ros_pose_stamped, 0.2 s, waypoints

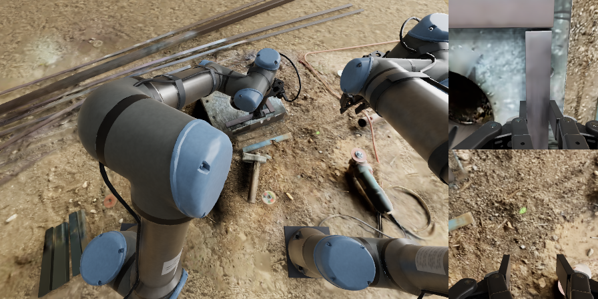R 473 -452 231, 0 0 -100, -2 -100 0, 49. L 543 -122 86, 0 1 -100, -92 -39 0, 25. Camera 77 -7 820, 37 1 -93, 2 -100 -1
right_pose: {position: {x: 0.4734, y: -0.4519, z: 0.2312}, orientation: {x: 1.000, y: -0.011, z: 0.000, w: 0.001}}
right_gripper: {position: 0.0485}
left_pose: {position: {x: 0.5428, y: -0.1223, z: 0.0864}, orientation: {x: -0.832, y: 0.554, z: 0.004, w: 0.004}}
left_gripper: {position: 0.0248}

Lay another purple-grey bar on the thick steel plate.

right_pose: {position: {x: 0.4732, y: -0.4520, z: 0.2314}, orientation: {x: 1.000, y: -0.012, z: 0.001, w: 0.001}}
right_gripper: {position: 0.0486}
left_pose: {position: {x: 0.5439, y: -0.1249, z: 0.0863}, orientation: {x: -0.832, y: 0.555, z: 0.003, w: 0.004}}
left_gripper: {position: 0.0000}
